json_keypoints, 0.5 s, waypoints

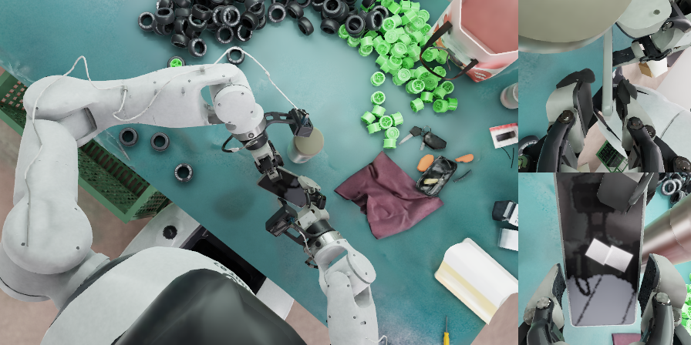R 318 -4 156, 32 83 -45, 89 -11 44, 76. L 319 51 197, -22 -64 -73, -40 -62 67, 19. Camera 255 45 1212, 4 3 -100, 62 -79 0
{"right": {"points": [278.9, -104.0, 210.1, 275.0, 1.3, 135.4, 360.7, -9.4, 177.5]}, "left": {"points": [345.6, 127.9, 284.6, 310.8, 38.7, 209.7, 326.7, 63.2, 183.4]}}

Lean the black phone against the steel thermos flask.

{"right": {"points": [278.8, -103.9, 210.5, 264.8, 2.8, 130.8, 370.8, -10.5, 183.0]}, "left": {"points": [345.7, 128.0, 284.4, 314.6, 44.8, 203.1, 322.7, 57.3, 189.8]}}
